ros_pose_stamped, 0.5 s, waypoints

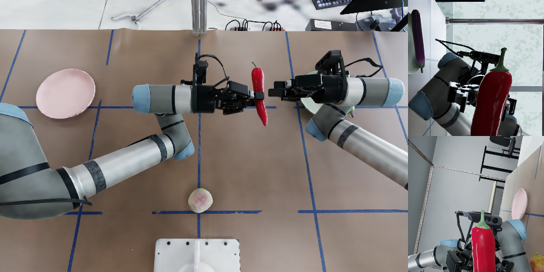R 507 -215 282, 3 100 -1, 19 -2 -98, 52. L 476 -167 281, -2 -100 0, 0 0 100, 28. Camera 182 -15 799, 35 -1 -94, -2 -100 1
right_pose: {position: {x: 0.5071, y: -0.2153, z: 0.2821}, orientation: {x: -0.709, y: -0.057, z: -0.075, w: 0.699}}
right_gripper: {position: 0.0518}
left_pose: {position: {x: 0.4762, y: -0.1667, z: 0.2806}, orientation: {x: 0.706, y: -0.007, z: -0.008, w: 0.708}}
left_gripper: {position: 0.0277}

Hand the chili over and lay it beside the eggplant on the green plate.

right_pose: {position: {x: 0.5059, y: -0.1699, z: 0.2823}, orientation: {x: -0.708, y: -0.058, z: -0.076, w: 0.700}}
right_gripper: {position: 0.0492}
left_gripper: {position: 0.0275}
